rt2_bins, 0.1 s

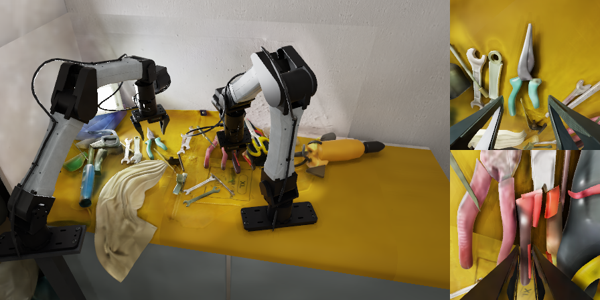R 263 -226 19, 15 -2 -99, 7 -100 3, 22. L 384 40 47, -2 1 -100, 34 -94 -1, 70. Camera -552 -95 696, 78 -10 -62, -13 -99 0

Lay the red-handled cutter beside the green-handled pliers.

0 128 128 128 128 128 128 201 128 128 128 128 128 128 70
